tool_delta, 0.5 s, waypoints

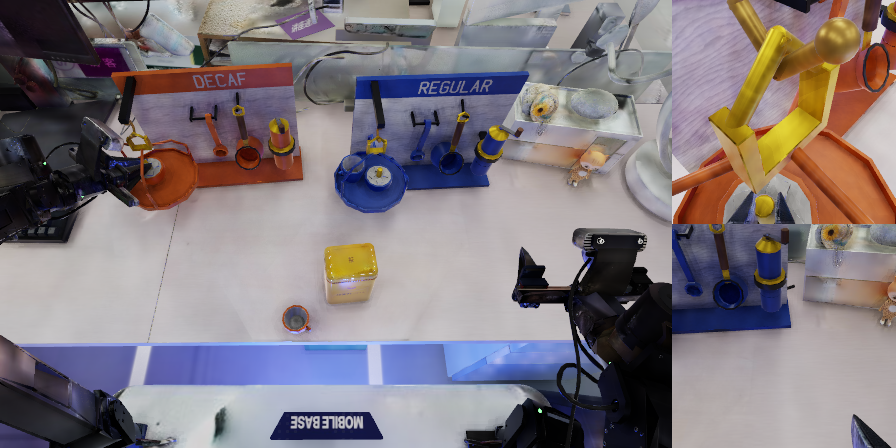R 324 507 232, 0 42 91, 100 0 0, 87. L -340 590 445, 57 44 70, 77 1 -64, 10. Camera 716, 2 88 48, 100 -2 0

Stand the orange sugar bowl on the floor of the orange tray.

R500500500500500500501 L496498501502499500490
